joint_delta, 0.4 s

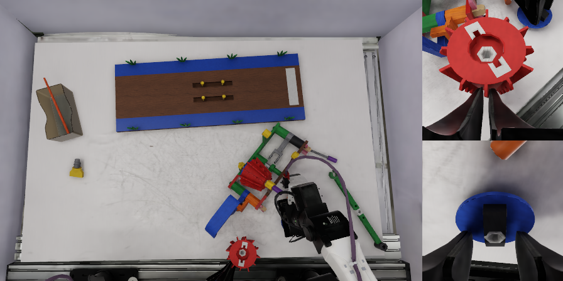R joints 14 81 44 -54 -1 3, 168 -259 31, 0 0 -100, 21 -98 0, 39. L joints -98 83 36 24 -54 -20, 79 -64 130, 73 -64 -24, -66 -75 0, 3. Camera 310 -6 841, 13 -1 -99, 0 -100 1

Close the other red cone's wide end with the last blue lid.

R499489520463499502461 L500500500500500500497
